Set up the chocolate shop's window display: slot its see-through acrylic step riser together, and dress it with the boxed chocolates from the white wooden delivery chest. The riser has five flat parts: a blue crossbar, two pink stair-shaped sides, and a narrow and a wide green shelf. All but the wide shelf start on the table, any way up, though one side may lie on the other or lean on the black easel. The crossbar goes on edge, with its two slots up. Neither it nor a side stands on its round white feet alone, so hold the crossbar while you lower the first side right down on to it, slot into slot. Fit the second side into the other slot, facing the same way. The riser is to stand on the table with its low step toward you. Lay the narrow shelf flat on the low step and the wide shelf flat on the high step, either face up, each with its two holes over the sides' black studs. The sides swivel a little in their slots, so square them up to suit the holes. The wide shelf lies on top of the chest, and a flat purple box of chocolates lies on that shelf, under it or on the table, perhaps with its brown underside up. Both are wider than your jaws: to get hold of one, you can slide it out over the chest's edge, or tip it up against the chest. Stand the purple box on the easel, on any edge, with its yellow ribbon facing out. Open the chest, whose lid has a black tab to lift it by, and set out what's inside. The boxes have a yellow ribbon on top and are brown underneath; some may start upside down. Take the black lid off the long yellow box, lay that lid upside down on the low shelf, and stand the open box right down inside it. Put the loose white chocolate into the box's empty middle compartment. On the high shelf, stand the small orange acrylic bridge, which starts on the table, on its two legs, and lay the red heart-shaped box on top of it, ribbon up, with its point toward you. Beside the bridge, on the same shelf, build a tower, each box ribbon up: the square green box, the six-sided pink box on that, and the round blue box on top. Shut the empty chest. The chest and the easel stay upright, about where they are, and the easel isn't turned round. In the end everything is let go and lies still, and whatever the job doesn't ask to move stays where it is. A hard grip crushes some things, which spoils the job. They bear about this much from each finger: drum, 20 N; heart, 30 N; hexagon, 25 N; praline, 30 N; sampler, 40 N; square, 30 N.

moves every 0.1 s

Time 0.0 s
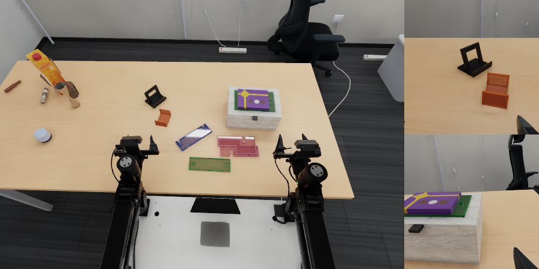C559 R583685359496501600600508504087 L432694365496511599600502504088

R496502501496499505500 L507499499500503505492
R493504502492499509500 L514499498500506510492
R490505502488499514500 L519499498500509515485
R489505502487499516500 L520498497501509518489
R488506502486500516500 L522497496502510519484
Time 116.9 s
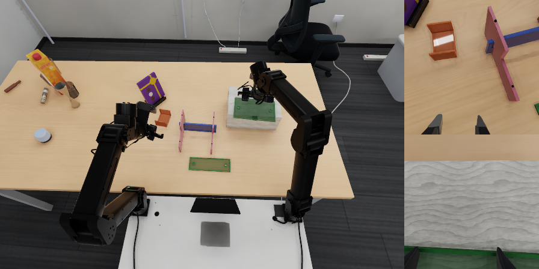C559 R557698416505590543600499491059 L446682367524576561593500463024

R499507495497500501500
R499507496497500501500
R499506496497500501500
R499507496497500501500
R499507496497500501500
R500499498
R500491501
R501481501500501503500
R503470503505503505500
R505470500512507510486
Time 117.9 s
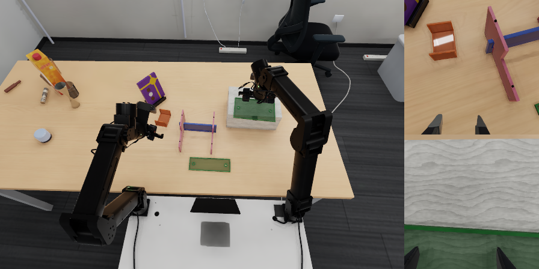C559 R557696411501593535599503490057 L446682367524576561593500463024

R506474496516510514486
R505480495518512516481
R504482497519512517488
R505481497520512518491
R505480497520513518500
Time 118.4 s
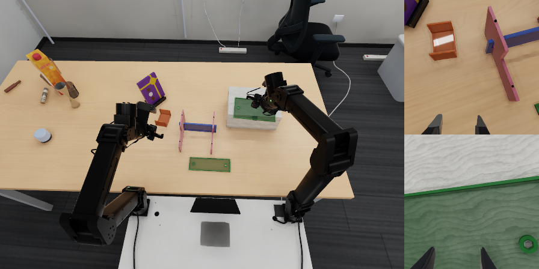C559 R559694400488585551593528476033 L446682367524576561593500463024

R505480498520513518500
R504480498520513518500
R505480498520513518500
R505480498520513518500
R505480499520512518500
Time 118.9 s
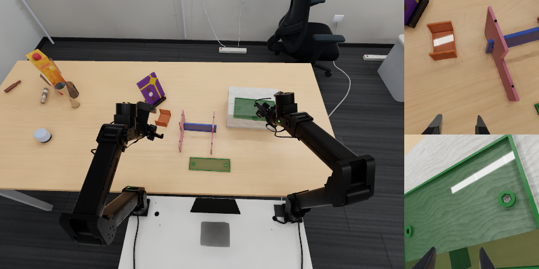C559 R561694391479570568577555468032 L446682367524576561593500463024

R505479498520512518500
R505478497520513518500
R505477496520513518500
R506478497519514518500
R507479497520514518500
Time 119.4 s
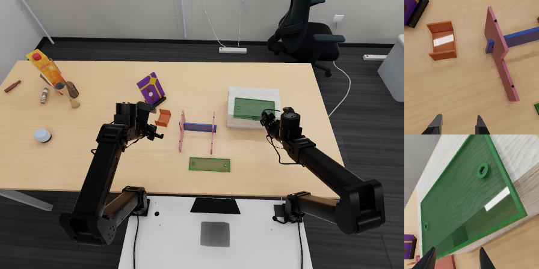C559 R562694384477551583555578468032 L446682367524576561593500463024

R507480498520514518500
R506479498520514518500
R506478497520514519500
R507478496520515519500
R508478495520515519500
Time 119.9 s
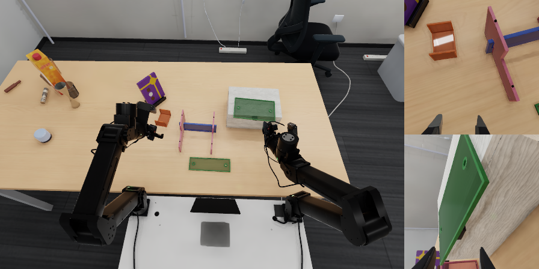C559 R562696378481532593532591475032 L446682367524576561593500463024

R509477495520515520500
R508479497519514519500
R506481500518513518500
R503484507516511515500
R502485513514508511500
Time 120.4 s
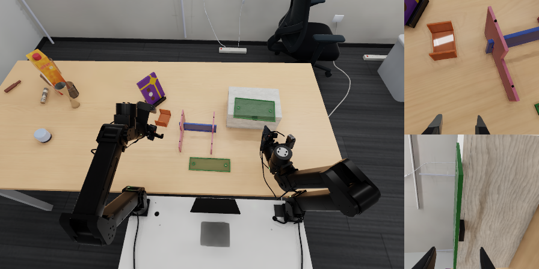C559 R562699376493514599509599487032 L446682367524576561593500463024

R501485514512506509500
R501484511511505507500
R502483510510505506500
R503485509509504505500
R502486509509504505500
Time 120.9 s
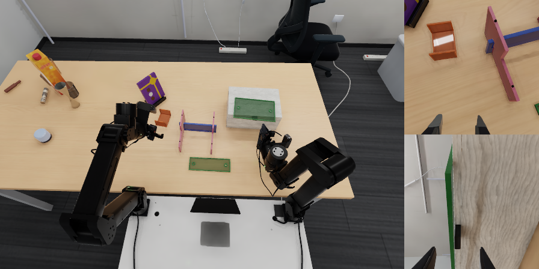C559 R561701379495510599505599491032 L446682367524576561593500463024

R502486509508504505500
R502485509508504505500
R503486507508504505500
R504486505507504504500
R505483504507504504500
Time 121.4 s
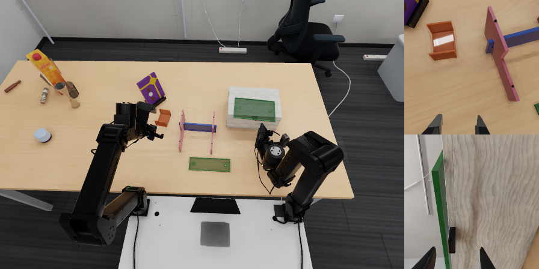C559 R560703382495508600503600492032 L446682367524576561593500463024

R505483503507503504500
R505484503507503503500
R504484503507503503500
R504484503507503503500
R504488502505503502500
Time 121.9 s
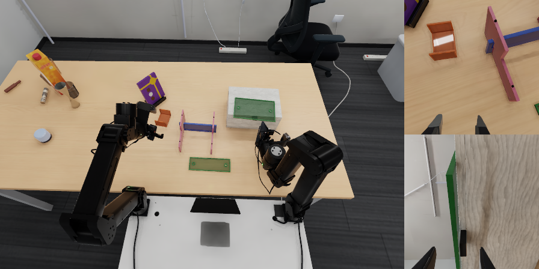C559 R561700382497503600500600497032 L446682367524576561593500463024

R503493501503502501500
R502497501
R501498500
hold
hold
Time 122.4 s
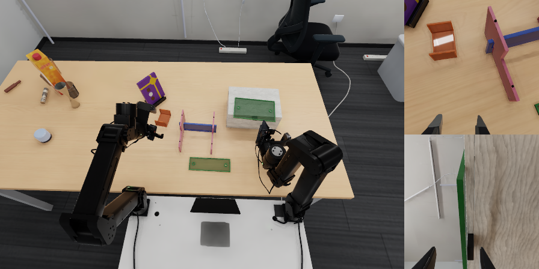C559 R561698382498501600500600499032 L446682367524576561593500463024

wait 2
R499500508
R499500517
R498501521
R497502520
R496502514
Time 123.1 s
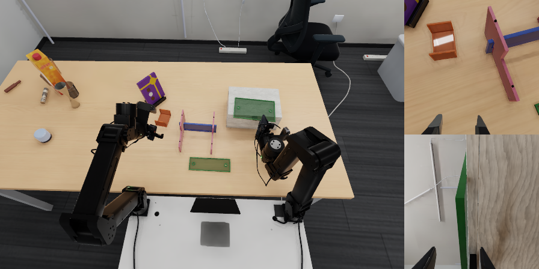C559 R562698390500501600500600499032 L446682367524576561593500463024

R497502509
R498503504499498500468
R498502501499498500468
R497501500499498501482
R498499500
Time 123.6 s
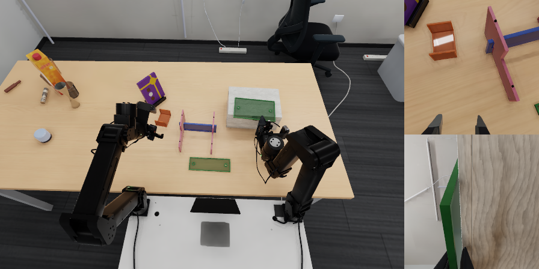C559 R562699391499502600500600498005 L446682367524576561593500463024

R498499500
R497498500
R498498500
R498499500
R498499500
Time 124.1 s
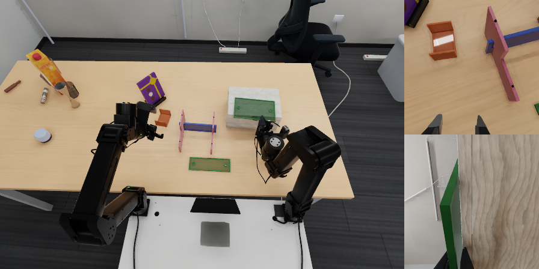C559 R562699391499503600500600497005 L446682367524576561593500463024

R498498500
R494490500
R490482499
R477469499
R469459498502502501496
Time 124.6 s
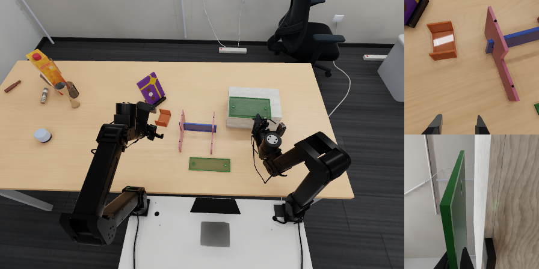C559 R554692391494504600500600496005 L446682367524576561593500463024

R464458497502503500496
R464464497501503499496
R469473498500504499496
R473477498501504500496
R476480498501504501496
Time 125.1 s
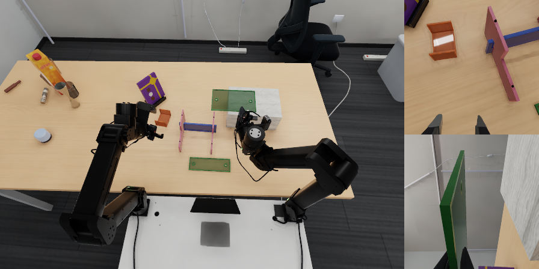C559 R535679389493503600501600497005 L446682367524576561593500463024

R477481498501504501496
R476482498501503500496
R475482499502503500496
R474485499501503501496
R474488498501503501496
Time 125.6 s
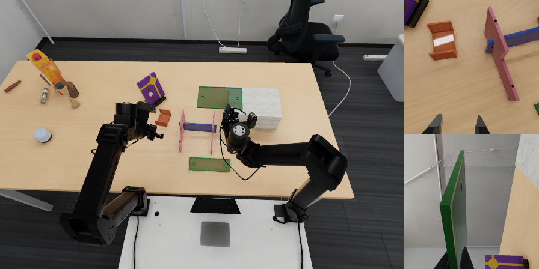C559 R520674388492503600501600497005 L446682367524576561593500463024

R474492498501503501496
R473495498501503501496
R473495498501503501496
R473494498501503501496
R476498498501503502496
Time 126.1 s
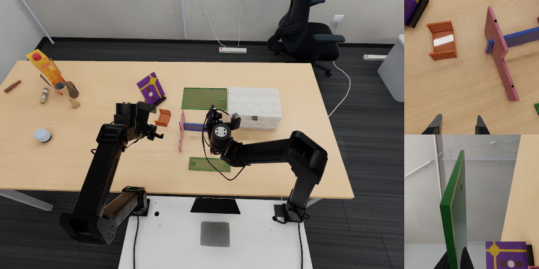C559 R505674387491503600502600497005 L446682367524576561593500463024

R479503499501503501496
R488513500501503501496
R495518500502503502496
R499523501502504503496
R500523501502504503496
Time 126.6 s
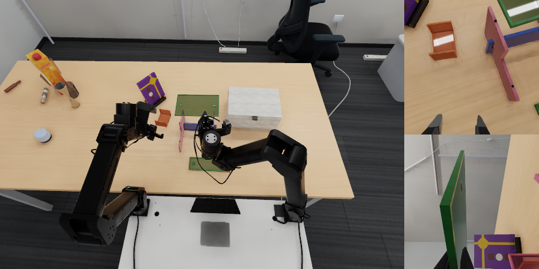C559 R498685387491503600503600497005 L446682367524576561593500463024

R501513500502503503496
R502508500502503503496
R502508501502503503496
R501511501501503502496
R502509500501503502496
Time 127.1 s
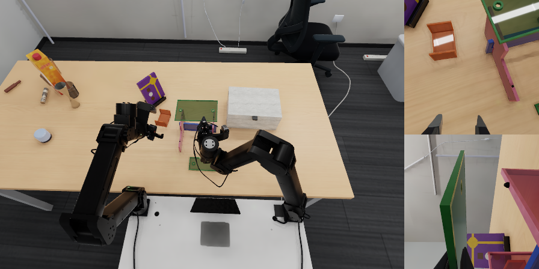C559 R497693387491503600503600497005 L446682367524576561593500463024

R502505500501503502496
R502502500501503503496
R503502501501503502496
R503502501501503503496
R503502501502503503496
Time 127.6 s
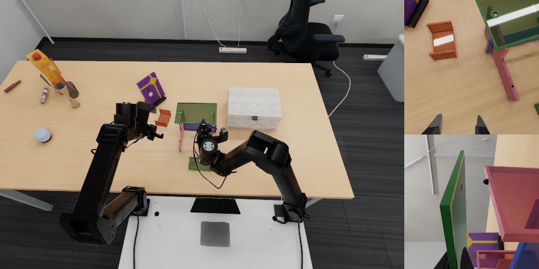C559 R497698386491503600503600497005 L446682367524576561593500463024

R502502501502503503496
R503498501501503503496
R503494501501503502496
R503493501501503502496
R503493501501503502496
R503494501501503502496
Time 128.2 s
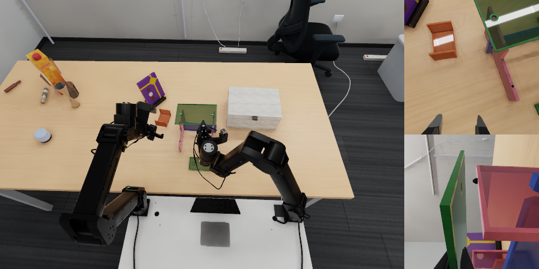C559 R497699386491503600503600497005 L446682367524576561593500463024

R503494501501503502496
R502494501
R501495501
R501496500
R501498500
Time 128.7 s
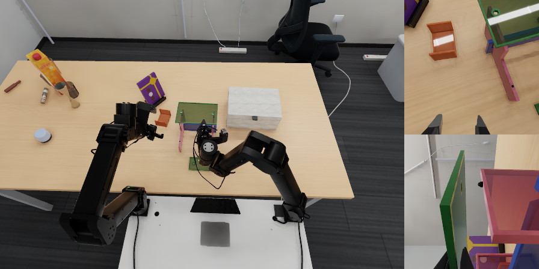C559 R497698386493502600501600498005 L446682367524576561593500463024

hold
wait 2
R501502499
R501505499501501501496
R501507499
R501509498
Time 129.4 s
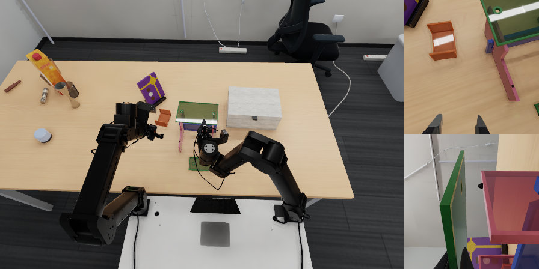C559 R498698386494500600499600500005 L446682367524576561593500463024

R501510499
R500511499
R500512499
R500512500
R500511500
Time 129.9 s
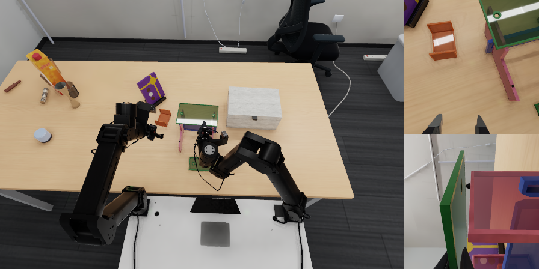C559 R498701386494500600499600500005 L446682367524576561593500463024

R500511500
R500508500
R500506500
R500505500
R500505500
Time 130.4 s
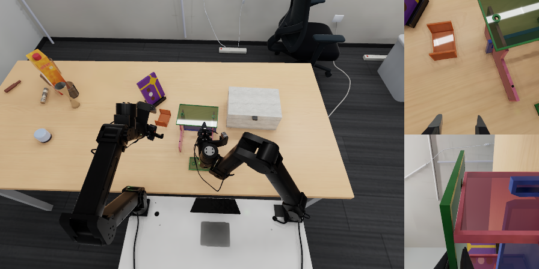C559 R498703386494500600499600500005 L446682367524576561593500463024

R500504500
R500504500
R500503500
R500503500
R500503500
R500503500
R500503500
R500503500
R500502500
R500502500
R500502500
R500502500
R500500500
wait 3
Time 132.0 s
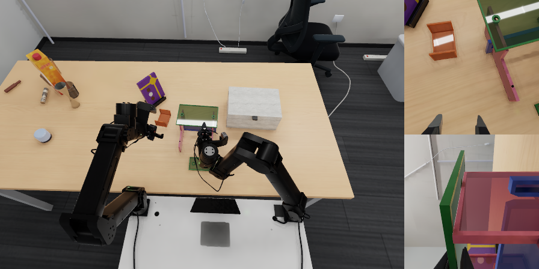C559 R498703386494500600500600500005 L446682367524576561593500463024

R500500500500500500516 L508505497499505502507
R500500500500500501516 L516511493497511504507
R500499500500500501511 L522517490495516507513
R501499499 L524520489494518509510
R501498491 L526521488494519510514
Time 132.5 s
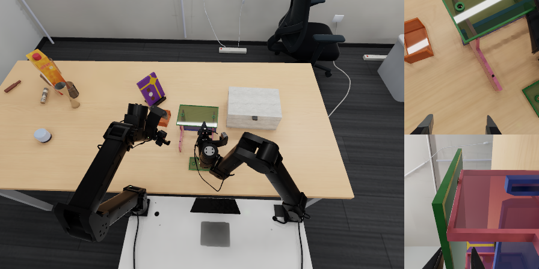C559 R497704386493501600499600499019 L456687364530581550583504444041

R502497484 L525521488494519510510
R505491476500501499500 L524520488495519509514
R508484472500501498500 L524520488495519509510
R517484478498499492513 L525520488495519509514
R525488487496497487513 L525520488494519510510
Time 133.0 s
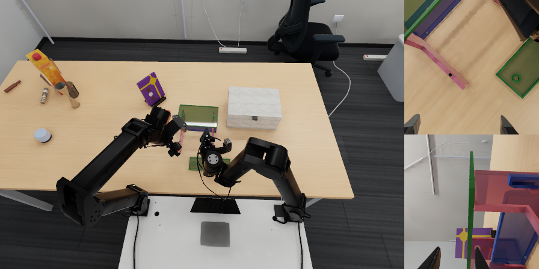C559 R502700375491504600506600497028 L469696358532589533560508420063

R530493496494496483518 L524519489495519510514
R529497498493494481512 L524518489495519509509
R529500499492493479509 L524518489495519509512
R529500499492492479500 L525518489495520509508
R528500500492493479500 L524518489495520509505
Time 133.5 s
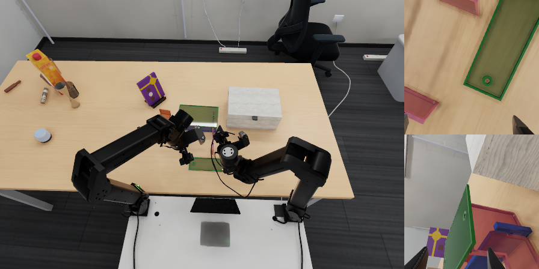C559 R517697374486519597535593487045 L482705353526595515530507405081

R527500500493493479500 L524518489495520509500
R526501501492493478500 L524517488495520509500
R526501502492493478500 L524517488495520509500
R525501502492492478500 L520515489496517508500
R525501502492492478500 L516514490497515507500
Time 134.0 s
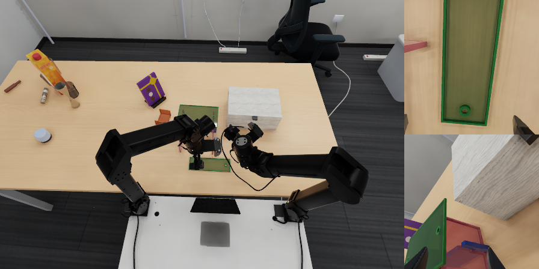C559 R530697375484537592563575480045 L494713348517599501500501400082

R524500503492493478500 L507508494498509505500
R523498504493493479500 L500503497499504503500
R522498504493493479500 L497500499
R522498505493492479500 L497500499
R521497506492492479500 L497500499
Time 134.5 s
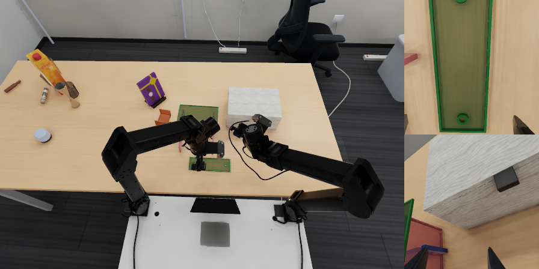C559 R541696376489553584585549480045 L495714347515599500495501400082

R521496506493492479500 L497501498
R519496507493492479500 L497501499
R516497508493493480500
R509497506496495487500
R508498505496496488500
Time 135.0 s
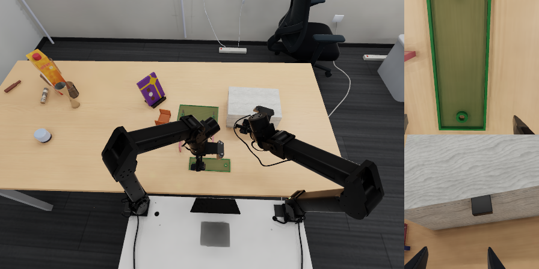C559 R549695379497564576596522485045 L495714347514599500494500400082

R509497506496496488500
R509496507497496489500
R507497506498497491500
R505497505498497492500
R506496506498497492500
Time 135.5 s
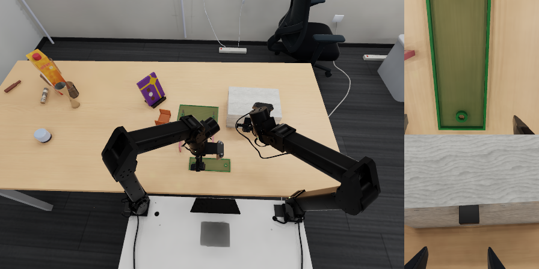C559 R552695381503569572599507489045 L495714347514599499494500400082

R507496506498497492500
R505497505498497493500
R502497503499498495500
R501497502
R500497502
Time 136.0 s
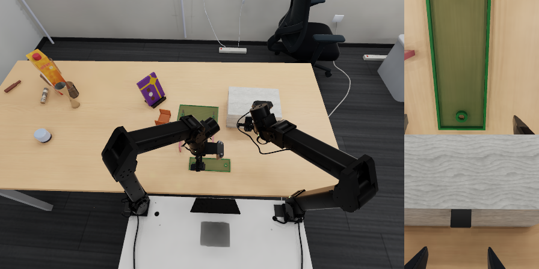C559 R554695382506571570600500492045 L495714347514599499494500400082

R500497502
R500497502
R500497502
R500497502
R500498502
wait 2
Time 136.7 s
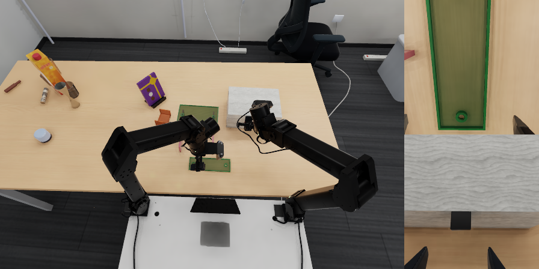C559 R554694383506571571600499492045 L495714347514599499494500400082

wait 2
L503507501
L506514502
L507520502
L507520502
L507517502
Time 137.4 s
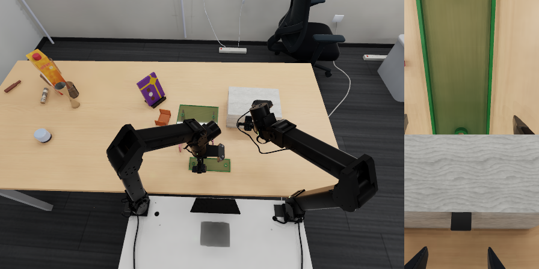C559 R554694383506570571600499492045 L496721347513599499494500400082

L506510502
L504508501
L503509501
L503510500
L503509500
